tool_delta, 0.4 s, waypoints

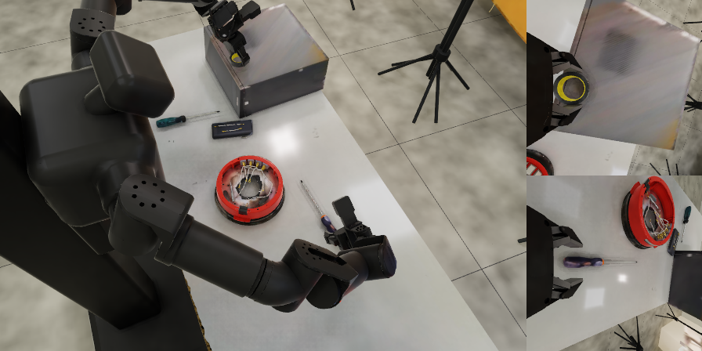R 236 1118 488, -17 82 55, 90 -10 43, 64. L -81 991 1109, 19 97 16, 65 -1 -76, 65. Camera 1189, 0 85 52, 100 0 0

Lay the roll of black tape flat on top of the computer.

R500500500500500500501 L504468520501501497485
